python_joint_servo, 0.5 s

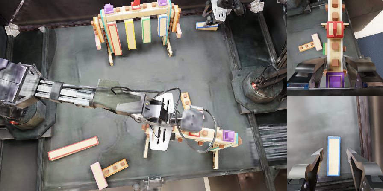R joints -75 12 27 20 47 100, 353 -317 48, 4 26 -96, 99 -16 0, 49. L joints -16 21 -24 0 65 -2, -163 -68 250, -13 -48 -87, -97 26 0, 31. Camera -273 25 910, 32 -2 -95, -11 -99 -1
right.servo_j([-1.317, 0.204, 0.465, 0.348, 0.815, 1.738])
right.gripper.move(0.049)
left.servo_j([-0.272, 0.375, -0.426, 0.002, 1.128, -0.033])
left.gripper.move(0.031)

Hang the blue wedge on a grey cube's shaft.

right.servo_j([-1.302, 0.260, 0.477, 0.372, 0.748, 1.716])
left.servo_j([-0.273, 0.390, -0.428, 0.001, 1.140, -0.031])
left.gripper.move(0.000)
